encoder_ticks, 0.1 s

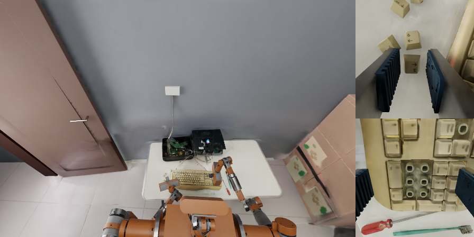R joints 133 -85 -115 -76 22 114 -66, 447 -207 76, 0 0 -100, 100 1 0, 70. L joints -80 -105 131 -100 46 83 -56, 430 196 26, 52 19 -83, 34 -94 0, 23. Camera -105 76 1374, 70 3 -71, 5 -100 0
3562,1084,744,1178,2301,3345,1296,70,1134,850,3541,911,2569,2992,1414,23

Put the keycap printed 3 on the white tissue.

3562,1084,744,1178,2301,3345,1296,70,1132,851,3538,916,2567,2987,1414,23
